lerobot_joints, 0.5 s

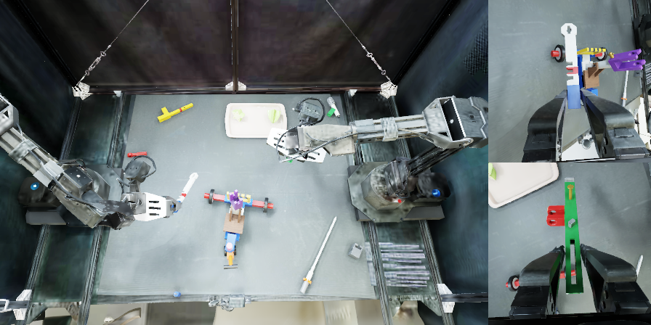R joints -1 -7 19 -19 80 116, 67 -158 192, 34 -6 -94, -37 -93 -7, 18. L joints -39 -18 40 44 62 -144, -82 162 183, 35 -55 -76, -19 -83 52, 16. Camera -319 -5 974, 41 -2 -91, -2 -100 2
{"right_j1.pos": -1.1, "right_j2.pos": -7.0, "right_j3.pos": 19.3, "right_j4.pos": -19.2, "right_j5.pos": 80.5, "right_j6.pos": 116.2, "right_grip.pos": 29, "left_j1.pos": -39.3, "left_j2.pos": -17.9, "left_j3.pos": 39.6, "left_j4.pos": 44.1, "left_j5.pos": 61.7, "left_j6.pos": -144.1, "left_grip.pos": 27}

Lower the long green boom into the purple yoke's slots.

{"right_j1.pos": -5.6, "right_j2.pos": -6.9, "right_j3.pos": 15.4, "right_j4.pos": -11.9, "right_j5.pos": 80.0, "right_j6.pos": 106.7, "right_grip.pos": 0, "left_j1.pos": -35.9, "left_j2.pos": -19.3, "left_j3.pos": 35.9, "left_j4.pos": 44.4, "left_j5.pos": 58.1, "left_j6.pos": -145.1, "left_grip.pos": 0}
